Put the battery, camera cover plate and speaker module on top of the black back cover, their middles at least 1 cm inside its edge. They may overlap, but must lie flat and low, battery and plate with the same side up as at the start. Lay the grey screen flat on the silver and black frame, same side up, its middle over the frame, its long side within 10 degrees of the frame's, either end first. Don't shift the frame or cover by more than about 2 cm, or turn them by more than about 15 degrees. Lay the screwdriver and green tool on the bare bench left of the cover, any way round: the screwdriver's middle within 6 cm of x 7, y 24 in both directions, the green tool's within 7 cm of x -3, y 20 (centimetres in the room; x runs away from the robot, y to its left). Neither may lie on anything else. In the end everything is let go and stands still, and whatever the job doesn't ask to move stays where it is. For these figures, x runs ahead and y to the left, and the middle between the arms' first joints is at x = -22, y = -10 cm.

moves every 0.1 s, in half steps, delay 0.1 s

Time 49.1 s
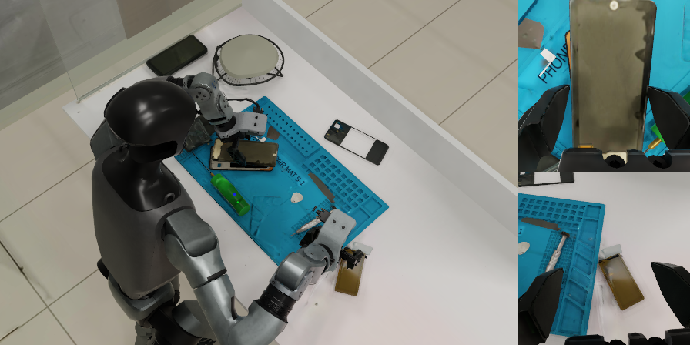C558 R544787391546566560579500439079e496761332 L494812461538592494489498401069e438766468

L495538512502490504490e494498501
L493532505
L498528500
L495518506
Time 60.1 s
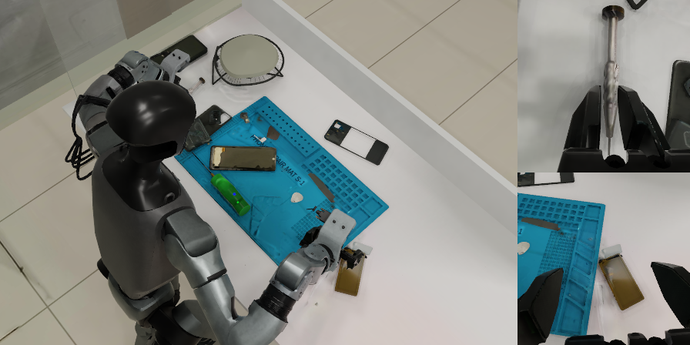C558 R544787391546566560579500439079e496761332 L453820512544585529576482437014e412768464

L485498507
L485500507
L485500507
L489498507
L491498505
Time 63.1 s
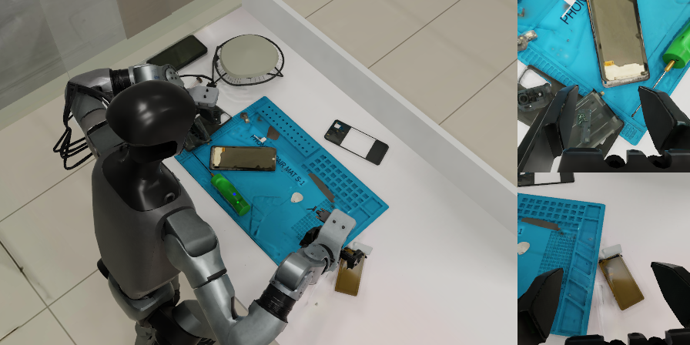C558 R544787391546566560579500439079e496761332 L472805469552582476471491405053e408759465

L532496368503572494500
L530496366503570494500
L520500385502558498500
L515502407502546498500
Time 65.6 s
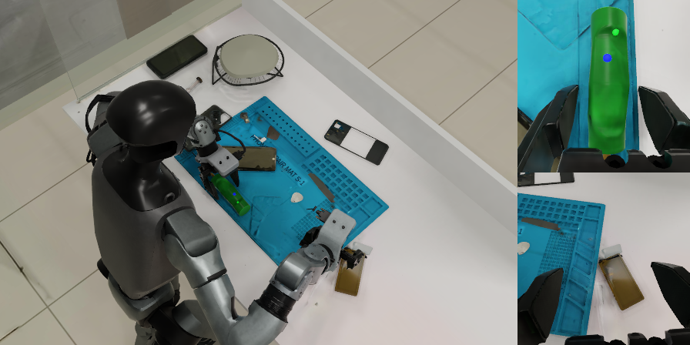C558 R544787391546566560579500439079e496761332 L482818436535581452422497437053e423772465

L498502496
L498502496
L498502498
hold
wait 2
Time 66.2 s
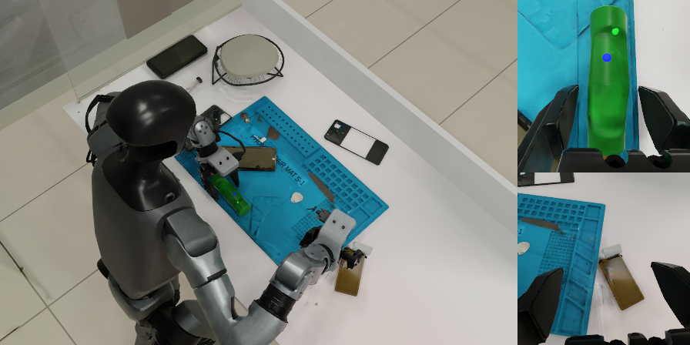C558 R544787391546566560579500439079e496761332 L482818435535581452422496438053e423772465

L498500500500498498464
L498500498500500498464
L500498500500500498478
L502496502502500500486
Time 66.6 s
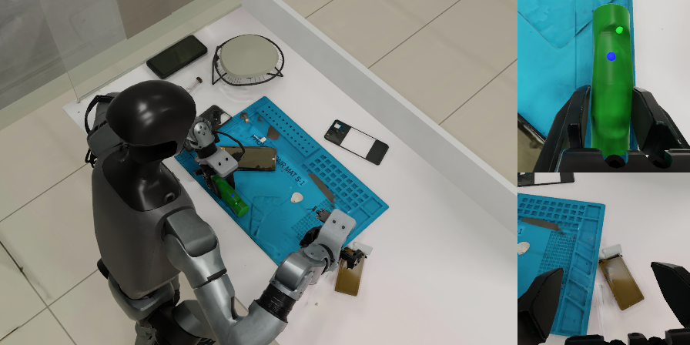C558 R544787391546566560579500439079e496761332 L482818435535581452422497437032e423772465

L502496502502500500486
L502498502500500498486
L510490501
L518480504
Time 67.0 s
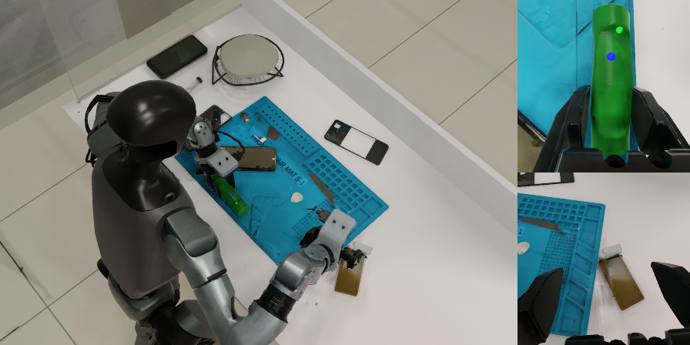C558 R544787391546566560579500439079e496761332 L482818435535580452422497437033e423772465

L517468510
L511460509
L504472504
L502486502
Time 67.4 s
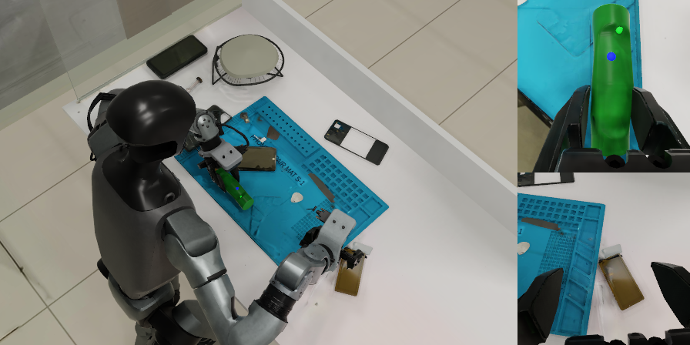C558 R544787391546566560579500439079e496761332 L485813437536581453422498437033e425770466

L500496500
hold
hold
hold
hold
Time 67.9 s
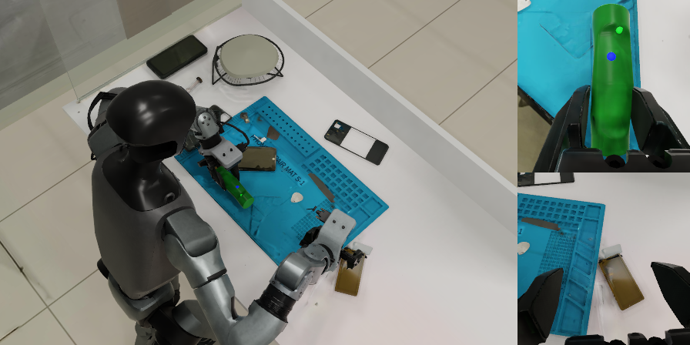C558 R544787391546566560579500439079e496761332 L485812437536580453422498437033e425770467

hold
hold
L488498517500488502490
L479498534500476502490
L461498559500456500490
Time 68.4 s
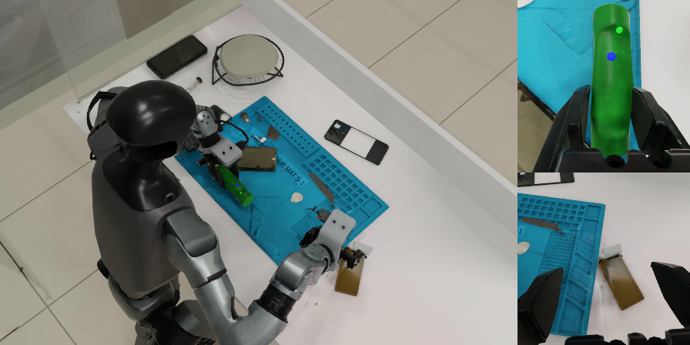C558 R544787391546566560579500439079e496761332 L483812440538581455427497432033e421769466

L453496574500444498490
L450492586500434496490
L456486588501430494490
L457484593503428492490
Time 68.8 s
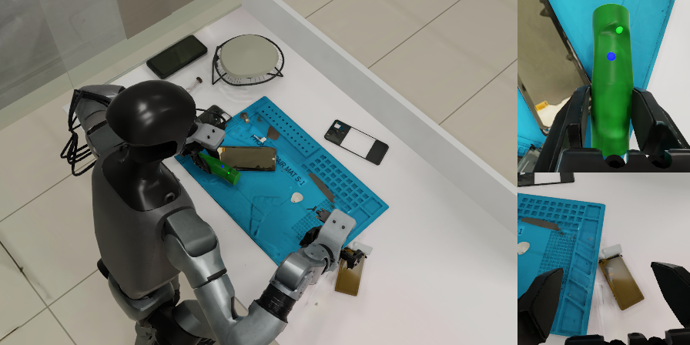C558 R544787391546566560579500439079e496761332 L472814454549583472458494409033e407765463

L457486595503428492490e441498461
L455488596505426492490e452514455
L451490598505426494490
L441492599504426498490
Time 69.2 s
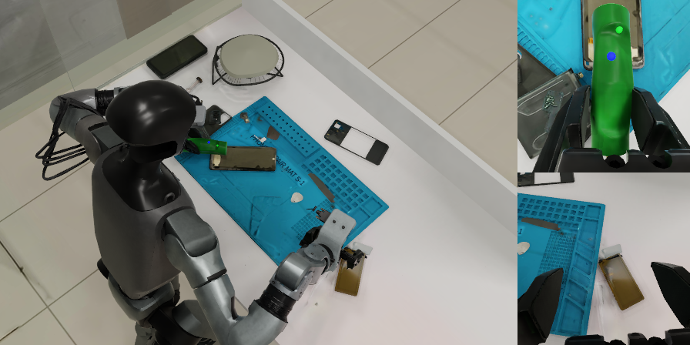C558 R544787391546566560579500439079e496761332 L463813470558581498502496400033e397765456

L437494599504426498490
L429496594502428500490
L426498590500430502490
L435506572500442502490
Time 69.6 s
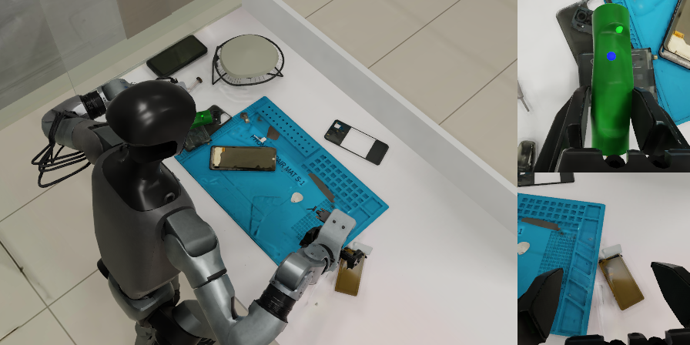C558 R544787391546566560579500439079e496761332 L454812484556580521539497408033e394768451

L445512557500454502490
L467522533500474502490
L480530516500488502490e505520490
L490532503e505518490
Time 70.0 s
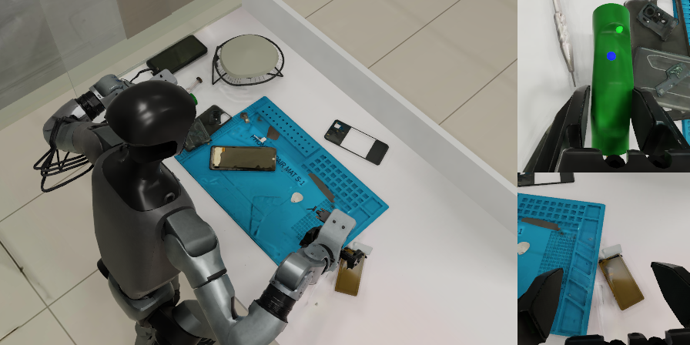C558 R544787391546566560579500439079e496761332 L447814493549580534561496421033e394771449

L490530501
L492518501
L492512499
L494506499
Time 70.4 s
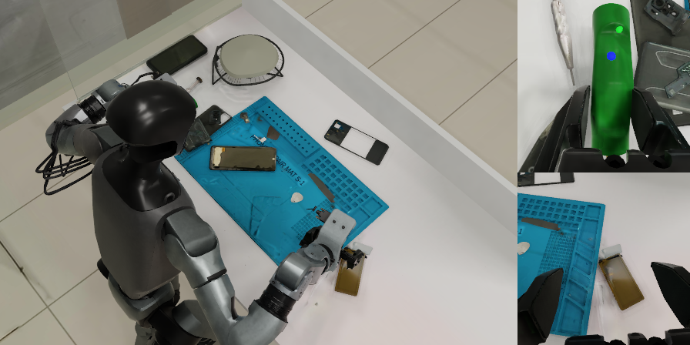C558 R544787391546566560579500439079e496761332 L446818494549580534561496421033e395773448

L494506499
L492506497
L492506497
L494504497
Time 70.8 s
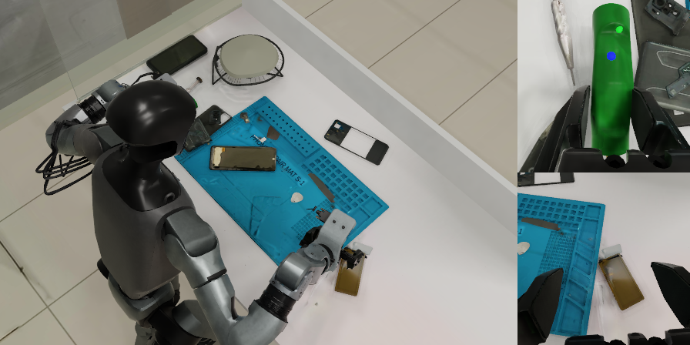C558 R544787391546566560579500439079e496761332 L446818494548581534562496421033e395773448

hold
hold
L498502500500500502517
L500500500500500502517
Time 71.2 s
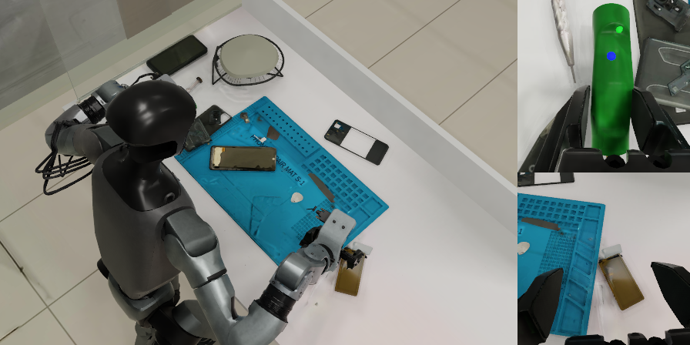C558 R544787391546566560579500439079e496761332 L446818494548581534561497421034e395773447

L498500500500500502512
hold
L500490504
L501478508
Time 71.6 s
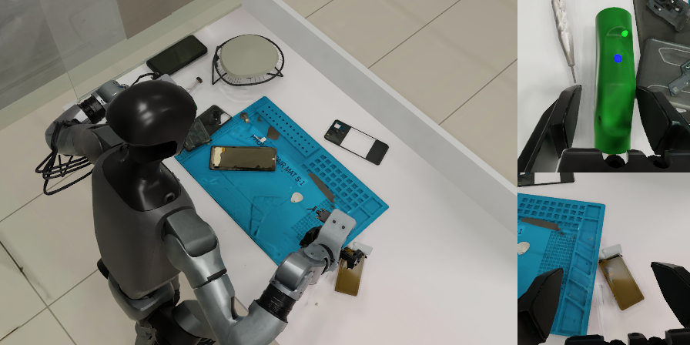C558 R544787391546566560579500439079e496761332 L446818494547581534561498421048e395773448

L503456512
L507440513
L488428499501504494500
L471424483503508488500
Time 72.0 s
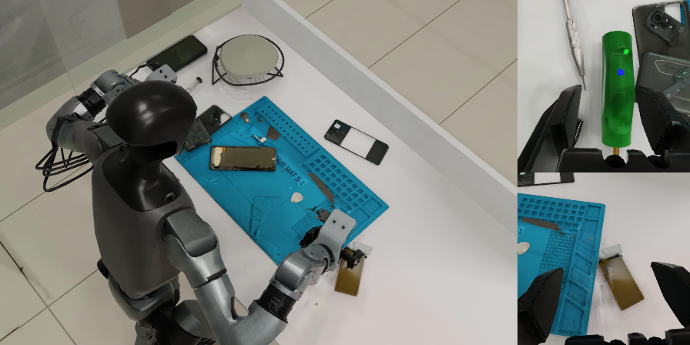C558 R544787391546566560579500439079e496761332 L445809496548581535561498421048e394769449

L451426461503510490500
L446426453503512492500
L454438454500510502500
L469444465499508508500
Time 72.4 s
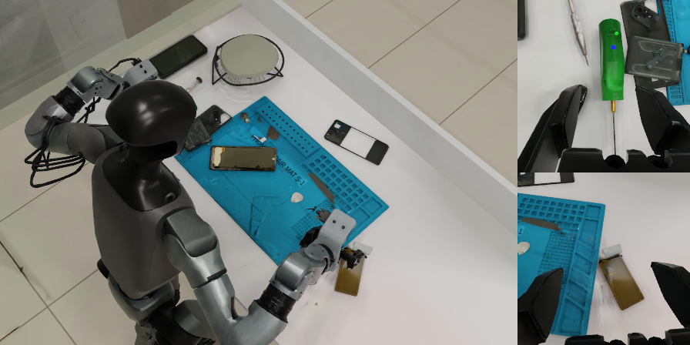C558 R544787391546566560579500439079e496761332 L436800489551580532556497418048e387764444

L488464479497506506500
L493484489
L496496498
hold
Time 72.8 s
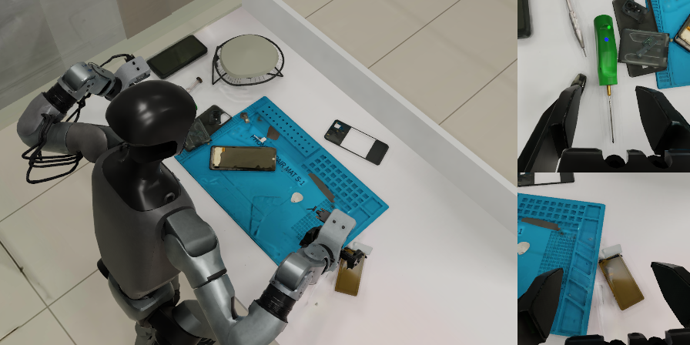C558 R544787391546566560579500439079e496761332 L434794485550582530553498415048e385760442

L496502500
L496502500
hold
hold
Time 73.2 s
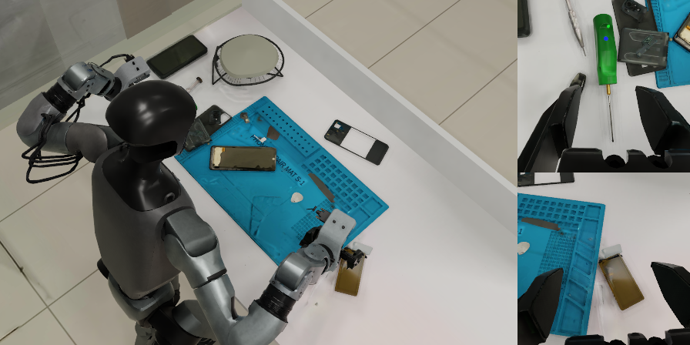C558 R544787391546566560579500439079e496761332 L433794485549582529553498415048e385760442

hold
hold
hold
hold
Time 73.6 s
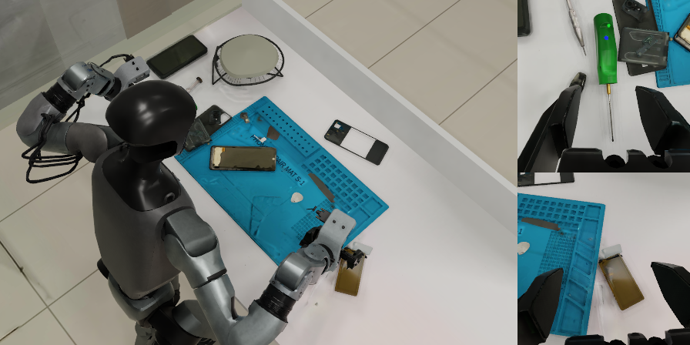C558 R544787391546566560579500439079e496761332 L433794485549582529554498416048e385760442

hold
hold
hold
hold
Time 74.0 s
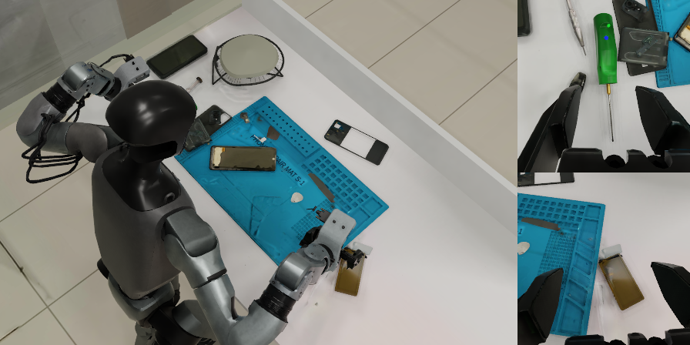C558 R544787391546566560579500439079e496761332 L433794485549582529554498416048e385760442

hold
hold
hold
hold
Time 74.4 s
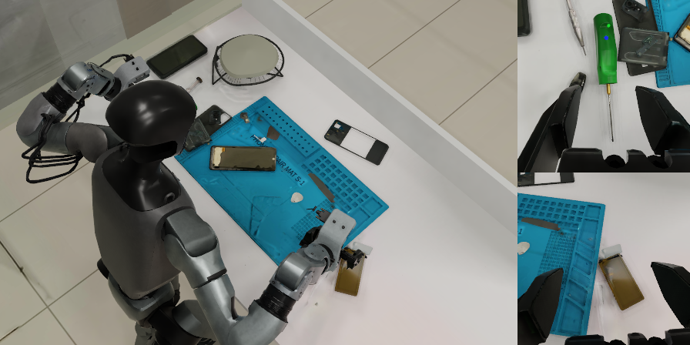C558 R544787391546566560579500439079e496761332 L433794485549582529554498416048e385760442

done
